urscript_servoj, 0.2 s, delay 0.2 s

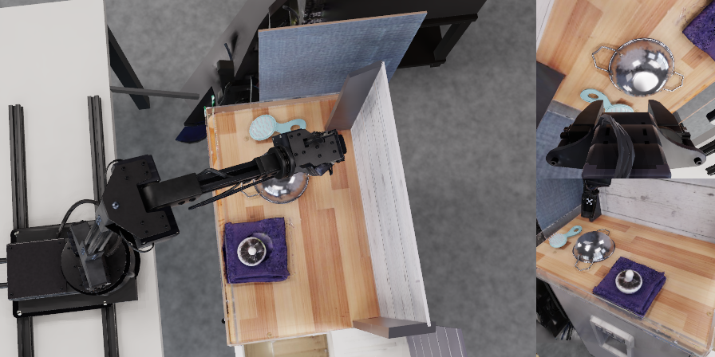R joints 15 24 -3 14 78 65, 332 131 89, -21 20 -96, -81 -59 5, 52. Camera 259 -97 1049, 3 20 -98, 99 -11 0
servoj([0.2594, 0.4138, -0.0440, 0.2441, 1.3554, 1.1302])
rq_move(16)

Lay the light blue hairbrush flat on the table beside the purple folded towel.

servoj([0.4278, 0.4694, -0.1023, 0.0979, 1.2543, 0.5839])
rq_move(21)
